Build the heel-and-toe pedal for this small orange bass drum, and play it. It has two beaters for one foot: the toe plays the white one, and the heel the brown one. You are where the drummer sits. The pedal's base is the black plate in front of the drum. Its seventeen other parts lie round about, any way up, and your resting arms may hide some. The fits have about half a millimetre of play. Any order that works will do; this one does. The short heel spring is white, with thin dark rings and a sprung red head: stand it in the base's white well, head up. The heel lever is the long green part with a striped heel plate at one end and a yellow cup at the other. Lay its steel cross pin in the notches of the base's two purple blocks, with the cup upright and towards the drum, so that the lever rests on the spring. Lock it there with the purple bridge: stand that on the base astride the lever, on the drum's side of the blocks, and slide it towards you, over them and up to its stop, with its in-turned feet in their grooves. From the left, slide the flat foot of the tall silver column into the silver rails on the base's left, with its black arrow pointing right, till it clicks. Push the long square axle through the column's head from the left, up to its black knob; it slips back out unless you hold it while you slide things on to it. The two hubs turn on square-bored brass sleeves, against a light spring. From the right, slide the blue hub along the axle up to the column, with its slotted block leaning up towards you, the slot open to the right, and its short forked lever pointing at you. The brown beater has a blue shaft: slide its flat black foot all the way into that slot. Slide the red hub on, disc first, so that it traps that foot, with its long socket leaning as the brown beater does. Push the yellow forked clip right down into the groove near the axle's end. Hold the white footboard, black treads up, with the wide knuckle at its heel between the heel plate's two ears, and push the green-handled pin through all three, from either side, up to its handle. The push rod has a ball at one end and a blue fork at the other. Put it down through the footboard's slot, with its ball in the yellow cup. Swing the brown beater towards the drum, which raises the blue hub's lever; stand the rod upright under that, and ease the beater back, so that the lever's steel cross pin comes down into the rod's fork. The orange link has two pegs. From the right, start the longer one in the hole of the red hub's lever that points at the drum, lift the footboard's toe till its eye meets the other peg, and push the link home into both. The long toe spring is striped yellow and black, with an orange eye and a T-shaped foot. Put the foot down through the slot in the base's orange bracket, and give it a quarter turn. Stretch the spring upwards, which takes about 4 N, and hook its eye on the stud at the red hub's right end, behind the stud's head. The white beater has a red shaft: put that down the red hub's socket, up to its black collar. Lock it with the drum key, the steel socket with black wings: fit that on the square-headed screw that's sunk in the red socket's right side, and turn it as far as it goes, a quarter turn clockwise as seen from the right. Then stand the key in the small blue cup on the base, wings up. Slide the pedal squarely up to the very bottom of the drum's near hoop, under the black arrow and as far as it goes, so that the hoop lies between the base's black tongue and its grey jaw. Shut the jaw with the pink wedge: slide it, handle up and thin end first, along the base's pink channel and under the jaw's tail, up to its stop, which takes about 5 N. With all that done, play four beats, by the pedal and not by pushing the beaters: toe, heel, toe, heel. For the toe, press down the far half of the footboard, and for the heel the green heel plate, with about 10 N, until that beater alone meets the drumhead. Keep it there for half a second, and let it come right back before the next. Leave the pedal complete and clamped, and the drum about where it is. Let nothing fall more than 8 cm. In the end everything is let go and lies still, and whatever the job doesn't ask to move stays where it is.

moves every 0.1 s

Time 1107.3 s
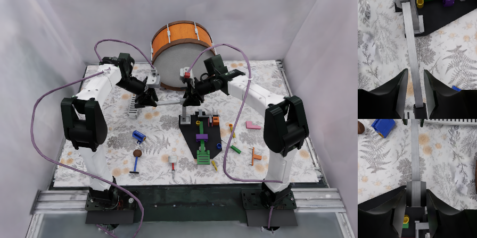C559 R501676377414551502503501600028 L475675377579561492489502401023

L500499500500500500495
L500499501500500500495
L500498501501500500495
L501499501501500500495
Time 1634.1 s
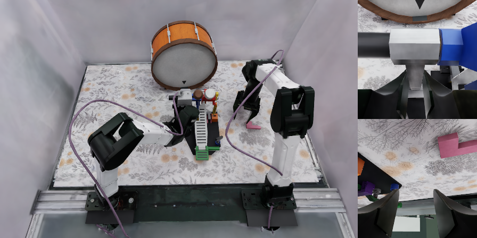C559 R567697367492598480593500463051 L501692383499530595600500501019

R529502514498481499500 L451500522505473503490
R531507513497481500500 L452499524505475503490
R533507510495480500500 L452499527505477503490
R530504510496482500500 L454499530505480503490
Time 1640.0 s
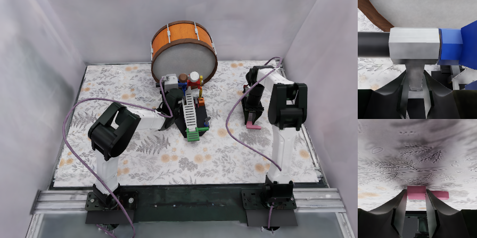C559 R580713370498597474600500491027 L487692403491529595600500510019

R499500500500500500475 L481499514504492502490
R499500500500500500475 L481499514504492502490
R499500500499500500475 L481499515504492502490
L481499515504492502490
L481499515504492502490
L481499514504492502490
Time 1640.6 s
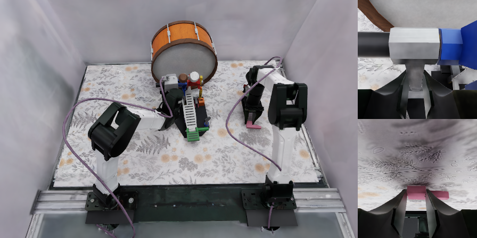C559 R580712370498597475600500491027 L487692403491529595600500510019

L481499515504492502490
R500502498 L481499514504492502490
R500502498 L481499515504492502490
R500502499 L481499515504492502490
R500502499 L481499514504492502490
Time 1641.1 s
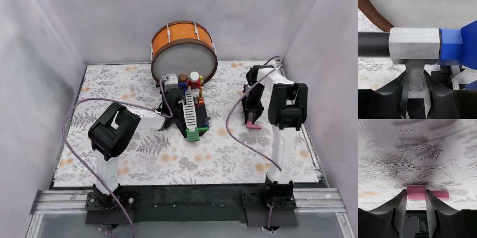C559 R580712370498597474600500491027 L487692403491529595600500510019

R500502499 L481499515504492502490
R500503499 L481499514504492502490
R500503499 L481499514504492502490
R500503499 L481499515504492502490
R500503499 L481499515504492502490
R500502499 L481499514504492502490
L481499514504492502490
L481499514504492502490
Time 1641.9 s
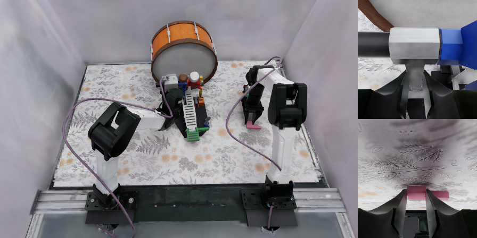C559 R580712370498596474600500491027 L487692403491529595600500510019

L481499514504492502490
L481499515504492502490
R500496500 L481499514504492502490
R500491500 L481499514504492502490
R501479500 L481499515504492502490
R501467500 L481499514504492502490
R501453500505497503490 L481499514504492502490
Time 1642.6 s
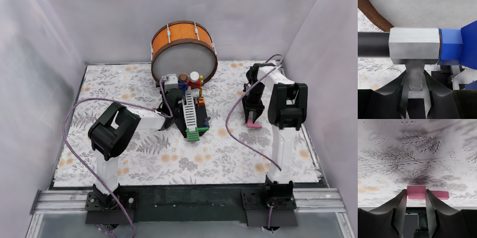C559 R580709370498596473600500491027 L487692403491529595600500510019

R502442497508495506490 L481499515504492502490
R502428492513491510490 L481499515504492502490
R502416491519488513490 L481499514504492502490
R502414488523485514490 L481499514504492502490
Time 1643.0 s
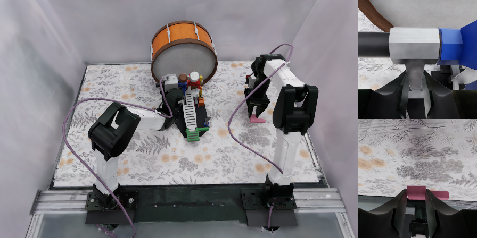C559 R580692369493598483600507499027 L487692403491529595600500510019

R502420483523483514490 L481499515504492502490
R498441483519481515490 L481499514504492502490
R493459486515479515490 L481499514504492502490
R485484497510477517490 L481499514505492502490
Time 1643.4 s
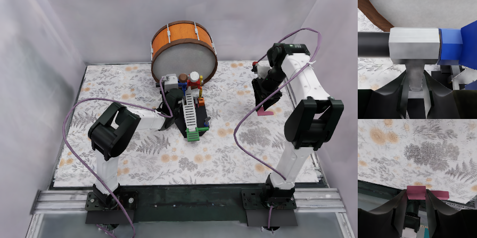C559 R579674365482598499597517517027 L487692403491529595600500510019

R479499506509475518490 L481499515504492502490
R476507512509475519490 L481499515504492502490
R475511516509475519490 L481499514504492502490
R473515520510475520490 L481499514505492502490
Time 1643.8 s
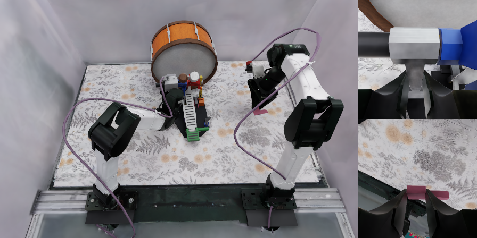C559 R574675367468595499588530537027 L487692403491529595600500510019

R470517522511474520490 L481499514504492502490
R469514523514475521490 L481499515504492502490
R468512524515475522490 L481499514504492502490
R468510524517476522490 L481499514504492502490
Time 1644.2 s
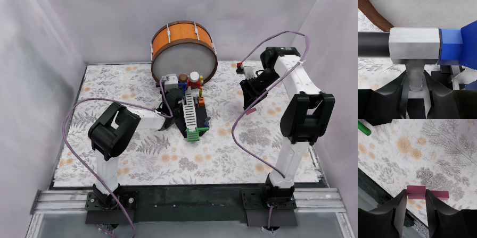C559 R567680371454589496572540556027 L487692403491529595600500510019

R468510523517477523490 L481499514504492502490
R467509524518477523490 L481499514504492502490
R466508523518478524490 L481499514504492502490
R466508522519478524490 L481499514504492502490
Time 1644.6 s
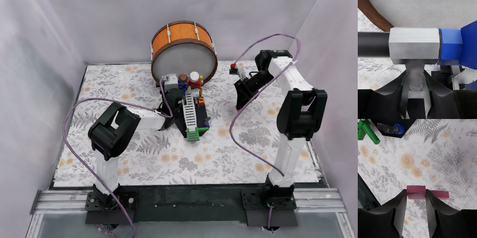C559 R560684376440580494552544573027 L487692403491529595600500510019

R466506523520479524490 L481499514504492502490
R466503523522480524490 L481499515504492502490
R466501522522481525490 L481499514504492502490
R465500522523482526490 L481499514504492502490
